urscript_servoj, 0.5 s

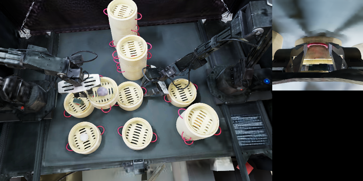R joints -12 13 50 -46 -31 24, 4 -51 28, -21 76 -62, -96 -27 0, 41. L joints -6 -11 33 1 65 -105, -35 185 132, 1 -5 -100, -12 99 -5, 12. Camera -290 -3 778, 37 -2 -93, -8 -100 -2
servoj([-0.2128, 0.2215, 0.8781, -0.7973, -0.5380, 0.4157]) # right
rq_move(84) # right
servoj([-0.1038, -0.1952, 0.5783, 0.0137, 1.1381, -1.8248]) # left
rq_move(204) # left

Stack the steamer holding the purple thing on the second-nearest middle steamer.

rq_move(255) # right
servoj([-0.0680, 0.0694, 0.3713, 0.0184, 0.9887, -1.8492]) # left
rq_move(255) # left
